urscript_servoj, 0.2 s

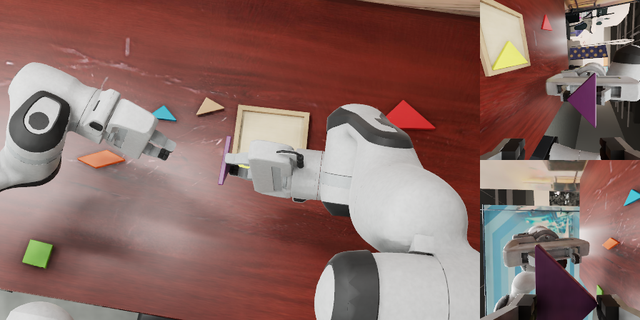R joints -11 20 16 -138 88 100 -22, 435 15 200, -4 100 -8, 1 -8 -100, 47. L joints 91 73 -77 -136 4 125 60, 440 143 199, -19 -93 -30, -7 -29 95, 57. Camera 91 -64 1226, 33 6 -94, 19 -98 0
servoj([-0.1847, 0.3427, 0.2788, -2.4043, 1.5384, 1.7524, -0.3817]) # right
rq_move(102) # right
servoj([1.5863, 1.2687, -1.3398, -2.3781, 0.0680, 2.1785, 1.0447]) # left
rq_move(68) # left

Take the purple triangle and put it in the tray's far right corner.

servoj([-0.1394, 0.3040, 0.2521, -2.2962, 1.3016, 1.8646, -0.2034]) # right
rq_move(121) # right
servoj([1.5528, 1.1572, -1.3520, -2.2773, 0.1518, 2.0204, 1.0563]) # left
rq_move(64) # left
